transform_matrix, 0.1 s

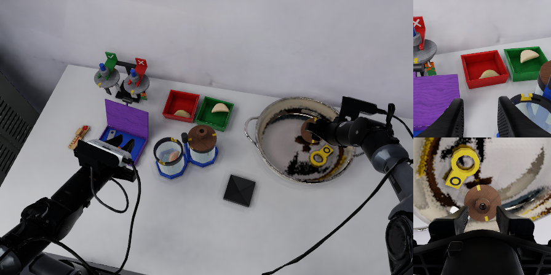R 482 -240 81, 49 15 -86, 0 99 17, 45. L 291 234 197, 91 -20 -35, -22 -98 -1, 23. Camera 22 -10 796, 47 10 -88, 20 -98 0
right matrix: -0.872 -0.003 0.489 0.482 0.079 0.986 0.148 -0.240 -0.482 0.168 -0.860 0.081; gripper: 0.045
left matrix: 0.344 -0.216 0.914 0.291 -0.088 -0.976 -0.197 0.234 0.935 -0.012 -0.355 0.197; gripper: 0.023

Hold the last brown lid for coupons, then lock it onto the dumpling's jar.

right matrix: -0.871 -0.009 0.491 0.494 0.075 0.986 0.151 -0.234 -0.486 0.168 -0.858 0.063; gripper: 0.046
left matrix: 0.346 -0.216 0.913 0.291 -0.086 -0.976 -0.198 0.235 0.934 -0.010 -0.357 0.197; gripper: 0.024
